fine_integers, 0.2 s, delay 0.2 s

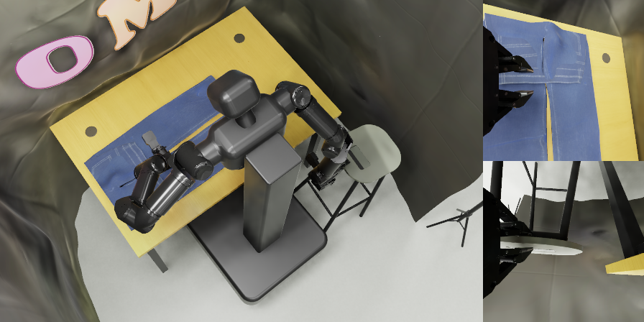R -199 -462 -40, 0 -91 -42, 0 -42 91, 22. L 282 290 152, 42 10 -90, 0 -99 -11, 35. Camera -658 515 2400, 29 -22 -93, -60 -80 0
-19865,-46198,-4005,20030,64,14,2156,28167,29018,15159,-29638,316,-6495,3478

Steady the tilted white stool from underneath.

-20182,-47772,-3473,19610,-98,-119,0,28165,28996,15160,-29646,315,-6495,3596
